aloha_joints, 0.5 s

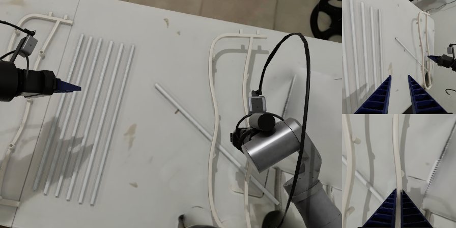R joints -38 -22 34 -89 -25 83 -61, 428 -109 64, 33 8 -94, 24 -97 0, 10. L joints -27 65 -13 -60 115 76 106, 422 350 200, 34 -67 -67, 0 -71 71, 34. Camera 134 47 1162, 27 6 -96, 21 -98 0
[-0.468, 1.129, -0.221, -1.044, 2.010, 1.323, 1.845, 0.33, -0.666, -0.391, 0.591, -1.553, -0.441, 1.449, -1.063, 0.09]

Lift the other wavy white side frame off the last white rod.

[-0.468, 1.129, -0.220, -1.044, 2.010, 1.323, 1.845, 0.34, -0.567, -0.615, 0.397, -1.879, -0.594, 1.657, -1.038, 0.00]
